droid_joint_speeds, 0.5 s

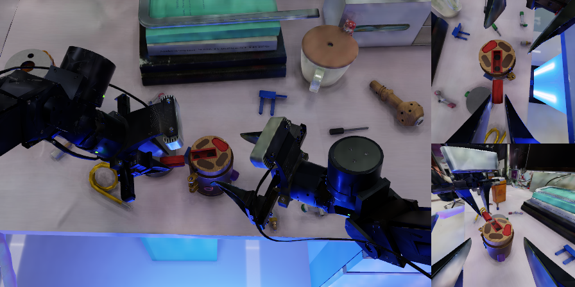R joints 32 92 27 49 -31 -9, 290 -24 102, 44 86 -25, 89 -45 1, 87. L joints -20 94 65 -39 28 54, 296 91 95, 8 -59 -81, -99 -15 1, 17. Camera 6 3 682, 48 1 -88, 0 -100 -1

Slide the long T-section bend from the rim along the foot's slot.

[0.00, 0.00, 0.00, -0.01, 0.00, 0.00, 0.00, 0.00, -0.01, -0.02, 0.01, -0.01, 0.00, 0.88]
